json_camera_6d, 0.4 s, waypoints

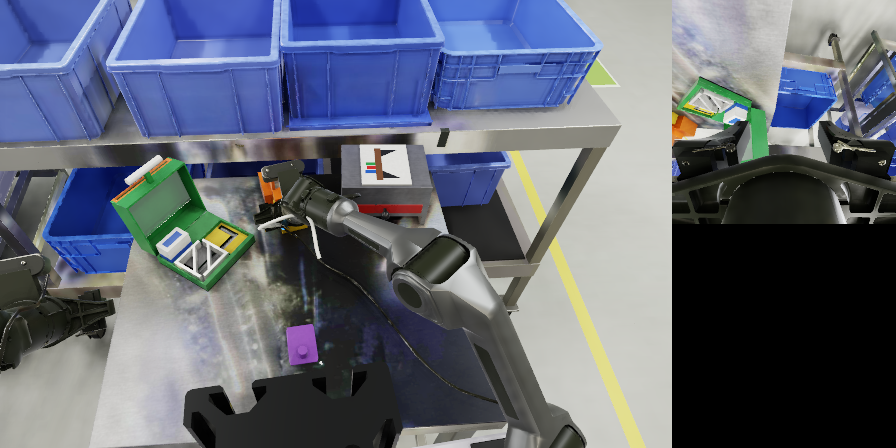R -90 -22 929, -19 7 98, -95 24 -20, 76. L -389 129 653, -17 3 99, -97 19 -17, 73. Camera 739, 0 -66 -76
{"right": {"position": [-0.090, -0.022, 0.929], "rotation": [0.250, 0.968, -0.023, -0.950, 0.241, -0.199], "gripper": 0.076}, "left": {"position": [-0.389, 0.129, 0.653], "rotation": [0.193, 0.981, 0.001, -0.967, 0.191, -0.170], "gripper": 0.073}}

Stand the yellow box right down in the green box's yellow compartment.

{"right": {"position": [-0.092, -0.016, 0.943], "rotation": [0.239, 0.971, -0.018, -0.952, 0.231, -0.200], "gripper": 0.064}, "left": {"position": [-0.390, 0.129, 0.653], "rotation": [0.187, 0.982, 0.003, -0.969, 0.185, -0.167], "gripper": 0.074}}
